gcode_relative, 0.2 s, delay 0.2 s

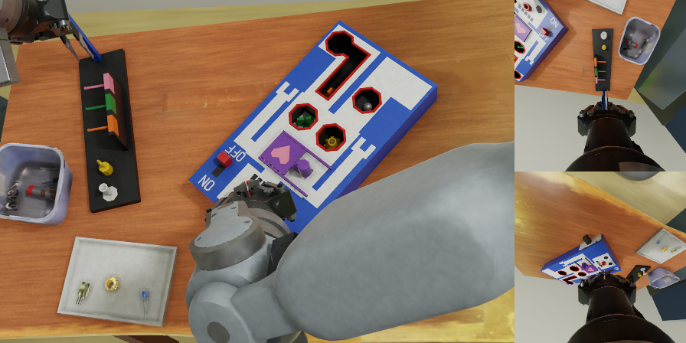R 436 -15 83, 59 23 -77, -36 93 0, 5. L 625 233 131, 40 10 -91, -24 97 0, 16. Camera 152 -199 850, 36 21 -91, 8 -98 -19

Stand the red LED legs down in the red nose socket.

T1 G91 G1 X0.3 Y0.0 Z-3.4 A0.0 B0.0 C0.0 S1.2
